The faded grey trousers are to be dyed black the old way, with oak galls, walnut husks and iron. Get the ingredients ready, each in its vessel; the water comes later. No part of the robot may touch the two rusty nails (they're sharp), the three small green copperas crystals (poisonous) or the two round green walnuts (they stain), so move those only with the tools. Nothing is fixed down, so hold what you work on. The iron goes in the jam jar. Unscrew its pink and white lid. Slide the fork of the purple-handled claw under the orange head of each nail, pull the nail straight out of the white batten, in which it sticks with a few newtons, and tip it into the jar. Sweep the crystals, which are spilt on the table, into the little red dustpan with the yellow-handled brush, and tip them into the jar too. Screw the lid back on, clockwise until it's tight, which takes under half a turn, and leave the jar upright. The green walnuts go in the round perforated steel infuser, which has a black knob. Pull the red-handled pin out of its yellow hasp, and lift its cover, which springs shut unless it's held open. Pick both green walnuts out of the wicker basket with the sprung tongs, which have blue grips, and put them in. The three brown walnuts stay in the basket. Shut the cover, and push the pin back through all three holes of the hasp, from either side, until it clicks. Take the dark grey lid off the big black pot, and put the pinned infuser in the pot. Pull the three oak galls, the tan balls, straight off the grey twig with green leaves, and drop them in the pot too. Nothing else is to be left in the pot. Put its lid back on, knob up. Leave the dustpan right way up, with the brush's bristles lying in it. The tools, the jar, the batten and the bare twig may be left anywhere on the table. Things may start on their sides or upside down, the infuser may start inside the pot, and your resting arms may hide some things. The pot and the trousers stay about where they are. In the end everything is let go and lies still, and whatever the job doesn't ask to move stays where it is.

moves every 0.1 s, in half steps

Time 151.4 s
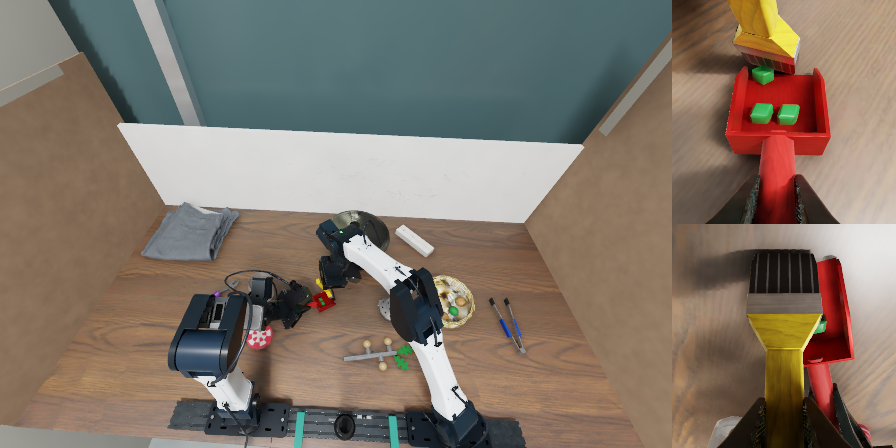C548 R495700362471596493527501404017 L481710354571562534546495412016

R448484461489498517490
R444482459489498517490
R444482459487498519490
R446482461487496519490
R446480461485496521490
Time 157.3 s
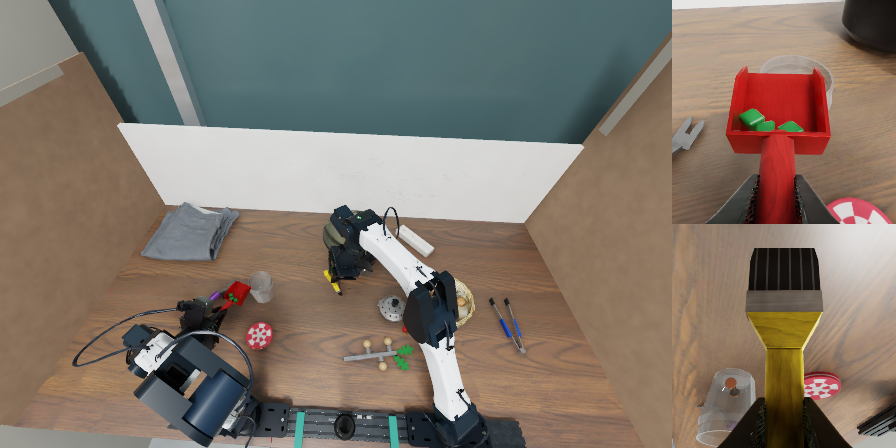C548 R501683359464592488527498404017 L422684338543541580590490457016

L468484502514494507490
L468482504514494507490
L470480504514496507490
L472482503514496507490
L470480504514496507490
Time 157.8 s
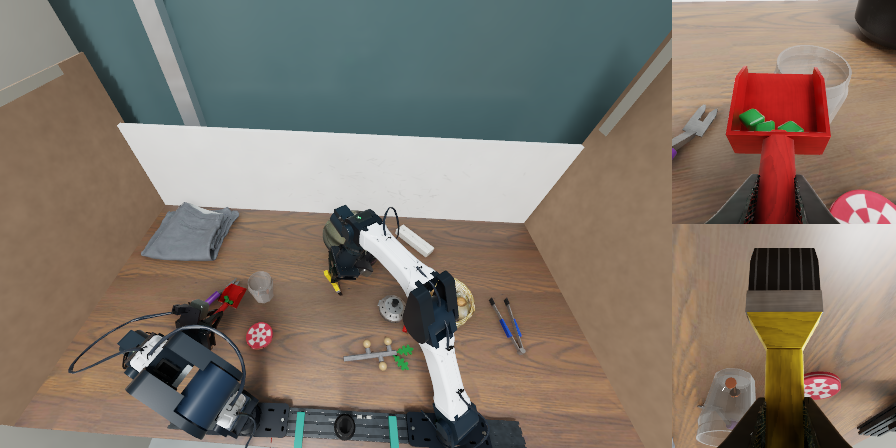C548 R501683359464592488527498404017 L419687337540541582591489460016

L474478503514496507490
L478474505514498509490
L482472507514498509490
L482472507514500509490
L484472507514500507490
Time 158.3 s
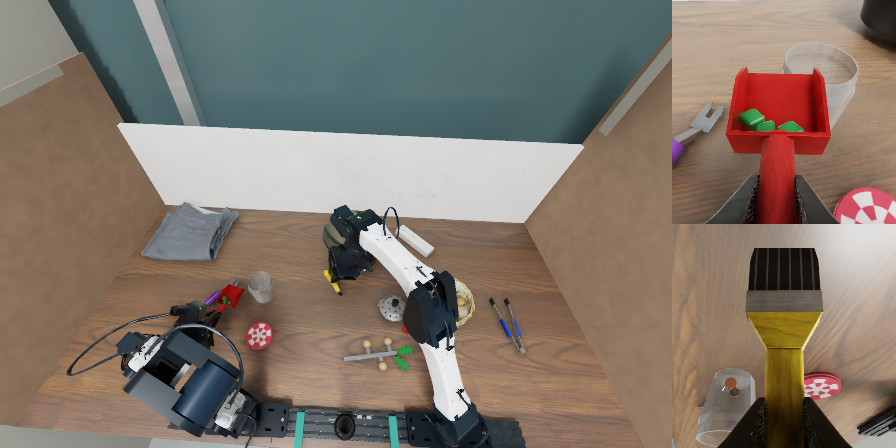C548 R501683359464592488527498404017 L418687337539541582592490462016

L484472507514500507490
L490478504512500505490
L494484504508500506490
L496490502504500504490
L498492502
